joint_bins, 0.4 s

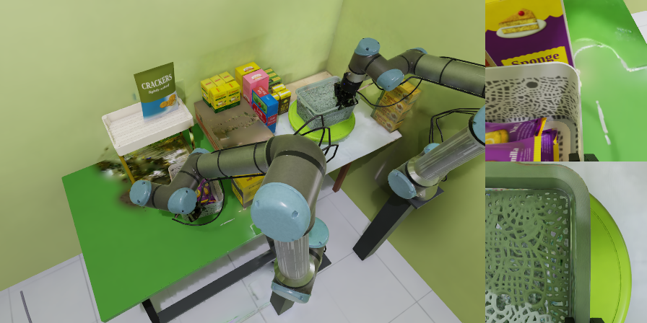R joints 92 -104 121 -114 -91 -85, 399 -159 217, 12 -1 -99, -99 5 -12, 13. L joints 126 -79 116 -106 -117 -36, 315 549 97, 1 -55 -83, -97 19 -13, 4. Camera -256 701 1144, 52 -30 -80, -50 -87 0

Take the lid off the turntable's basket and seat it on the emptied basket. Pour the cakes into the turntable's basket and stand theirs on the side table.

131 127 126 131 128 131 0 127 125 129 127 131 127 1
